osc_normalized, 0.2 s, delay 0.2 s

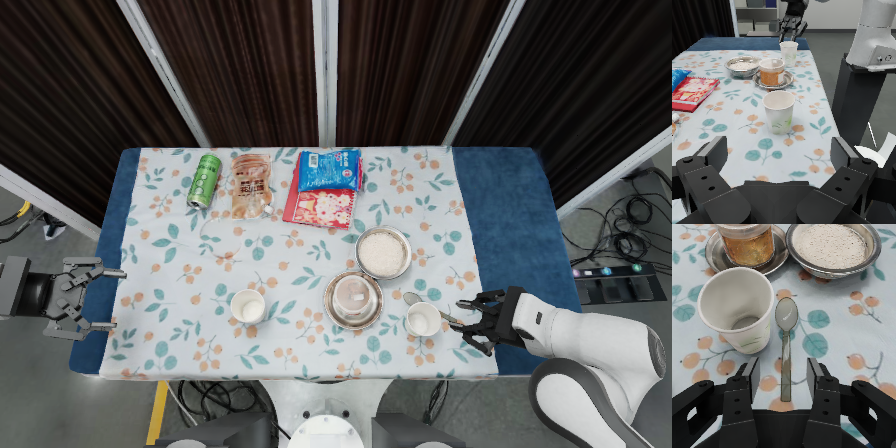R 315 -316 70, 27 58 -77, 90 -43 -1, 40. L 319 361 179, 2 -91 -40, -100 -2 -1, 85. Camera 185 -35 882, 39 -1 -92, 1 -100 2

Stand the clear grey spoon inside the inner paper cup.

[-0.004, -0.002, 0.000, 0.000, 0.000, 0.000, 0.06, 0.000, 0.002, 0.000, 0.000, 0.000, 0.000, -0.99]
